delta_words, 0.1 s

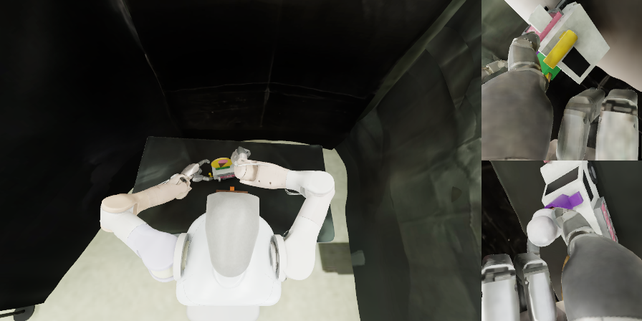R 35 1041 515, 37 83 42, 49 21 -85, 34, tips -47 -76 200, -45 -120 199, -22 -78 98, -3 -80 91, 16 -86 80. L -168 1135 475, 73 66 15, -22 1 98, 93, tips -59 46 197, -59 156 196, -25 79 97, -3 80 94, 15 86 83. Camera 1219, 2 90 44, 100 -2 0

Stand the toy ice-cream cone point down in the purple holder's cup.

R down 1 tipnear 1 open 38t491517502i492481502 L right 0 tipaway 0 open 2t500500500i500500500r500500500
